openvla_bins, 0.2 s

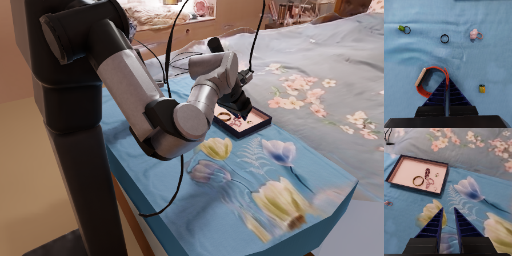R 166 -37 1019, 40 38 83, 76 36 -54, 29. L -178 -49 1279, 28 67 69, 56 47 -68, 7. Camera 695, 0 -83 -56

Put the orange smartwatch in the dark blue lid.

128 128 128 128 128 128 71 147 107 119 127 137 132 0
